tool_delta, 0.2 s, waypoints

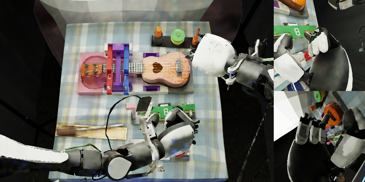R 186 749 359, -9 99 7, 80 12 -60, 40, tips 41 108 71, 45 46 83, 26 79 3, 39 82 -12, 57 74 -22. L 61 807 219, -6 80 60, 100 1 8, 37, tips 23 -104 81, 24 -45 87, 19 -76 14, 35 -76 4, 52 -75 -7. Camera 869, -3 94 34, 100 3 0

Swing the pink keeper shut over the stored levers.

R500500500500500500506t500499500i500500500 L501500497500500500509
